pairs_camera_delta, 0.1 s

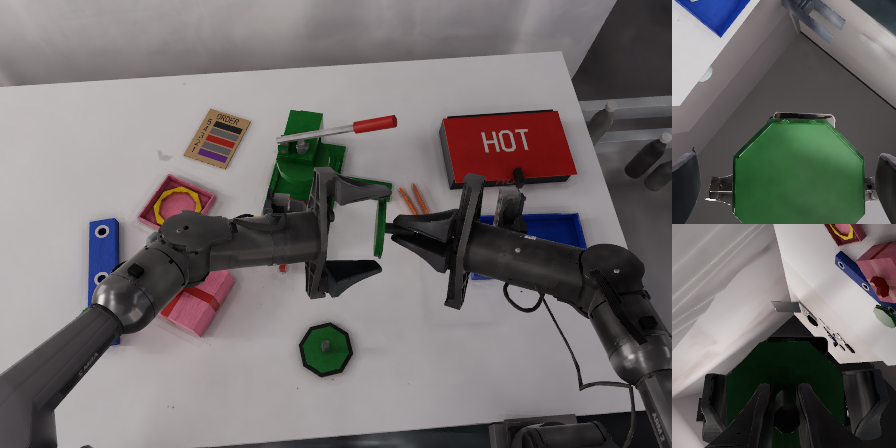R 82 7 626, -90 -24 37, -6 90 42, 12. L 44 7 632, 93 -8 36, 8 -91 -42, 92. Camera 860, 0 -42 -91

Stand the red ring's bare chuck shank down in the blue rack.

R: position x=+0 y=+0 z=+0 grip=-12 | L: position x=+5 y=-2 z=-6 rotation rx=+0.1 ry=+1.0 rz=-0.3 grip=+1
